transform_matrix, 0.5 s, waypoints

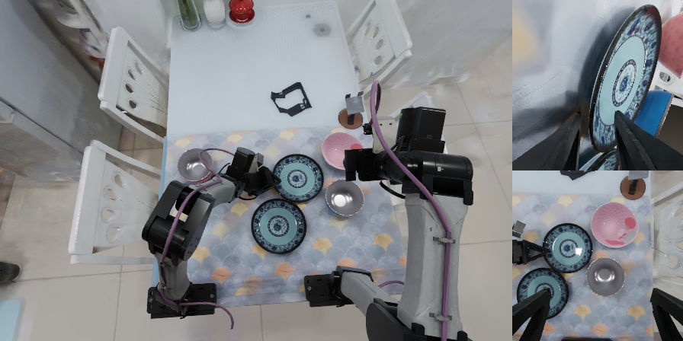R 282 -271 309, 46 1 -89, 1 -100 -1, 90. L 339 -73 23, 12 -74 -66, 14 -64 75, 29. Camera 55 -5 885, 36 -1 -93, -7 -100 -2
right matrix: 0.889 0.010 0.458 0.282 0.006 -1.000 0.011 -0.271 0.458 -0.007 -0.889 0.309; gripper: 0.090
left matrix: 0.982 0.142 0.122 0.339 0.185 -0.642 -0.744 -0.073 -0.027 0.753 -0.657 0.023; gripper: 0.029

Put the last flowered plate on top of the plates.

right matrix: 0.889 0.011 0.458 0.282 0.007 -1.000 0.011 -0.271 0.458 -0.007 -0.889 0.309
left matrix: 0.982 0.136 0.128 0.340 0.186 -0.644 -0.742 -0.074 -0.019 0.753 -0.658 0.024; gripper: 0.000
